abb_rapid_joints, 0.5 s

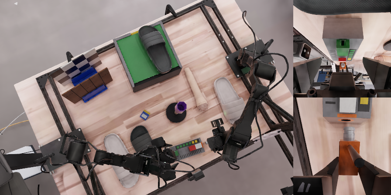R joints 45 120 88 -53 9 52, -275 -150 61, 4 17 -98, 99 -13 1, 26. L joints -40 108 59 1 -22 -23, -246 64 80, -11 -72 -69, 99 -15 0, 79. Camera -164 170 1386, 16 -9 -98, -45 -89 1
T_ROB_R: MoveAbsJ [45.1,119.5,88.0,-52.8,9.0,52.2], vmax, fine, tool0;
T_ROB_R: g_MoveTo 26.0;
T_ROB_L: MoveAbsJ [-40.0,108.4,59.3,1.2,-22.1,-23.2], vmax, fine, tool0;
T_ROB_L: g_MoveTo 78.9;

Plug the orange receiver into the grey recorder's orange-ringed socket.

T_ROB_R: MoveAbsJ [44.3,123.2,86.4,-47.5,7.9,53.1], vmax, fine, tool0;
T_ROB_R: g_MoveTo 0.0;
T_ROB_L: g_MoveTo 79.8;
